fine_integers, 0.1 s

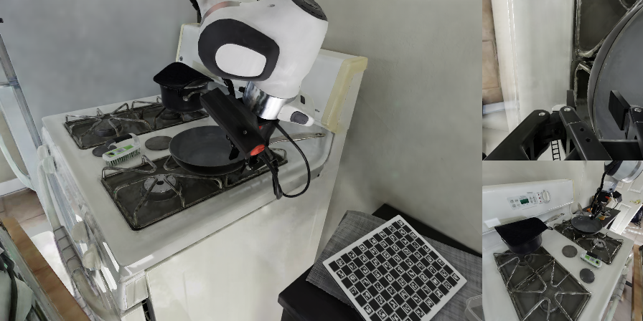R 483 -127 75, 6 37 -93, 15 91 38, 40. Camera 72 -467 409, 66 54 -53, 65 -76 4
48311,-12670,7503,2499,30393,5936,3975

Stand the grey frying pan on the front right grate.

47886,-12116,6879,2468,30365,5945,4044
